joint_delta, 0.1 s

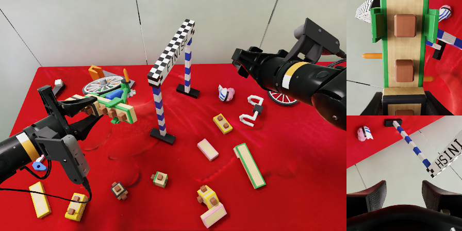R joints 30 74 -60 -19 27 60, 363 -152 313, 77 29 -57, 7 85 52, 55. L joints 10 69 -26 79 -54 12, 298 180 266, 72 -65 -27, -46 -15 -87, 31. Camera 13 -3 693, 52 3 -85, -1 -100 -4

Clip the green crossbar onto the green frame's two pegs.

R508526507373383385501 L509508492502492509469
